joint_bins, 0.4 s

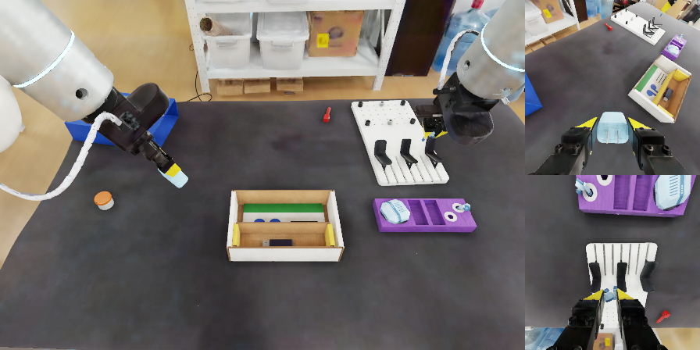R joints -28 -45 39 101 -92 26 -127, 731 -332 105, 34 1 -94, -3 100 1, 18. L joints 43 -33 -49 103 57 29 20, 616 216 131, 14 -38 -91, -78 -61 14, 42. Camera 173 35 595, 67 0 -75, -1 -100 -1

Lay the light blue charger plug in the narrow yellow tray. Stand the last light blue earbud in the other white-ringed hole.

115 146 133 156 125 132 146 38 130 117 124 138 129 141 140 91
